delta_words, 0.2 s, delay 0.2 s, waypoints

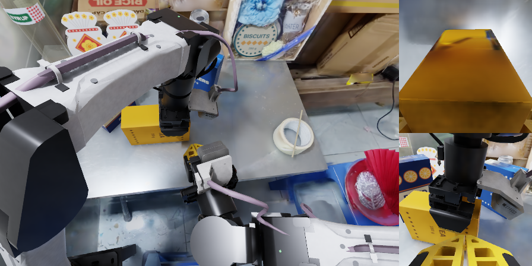R 25 383 138, -33 17 93, 94 -2 34, 0. L -27 457 247, -11 99 2, 11 3 -99, 56. Camera 551, 8 91 41, 100 -9 0

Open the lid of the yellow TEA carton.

R right 1 tipaway 0 L right 1 up 33 tipaway 2 ccw 1 tipright 7 close 10
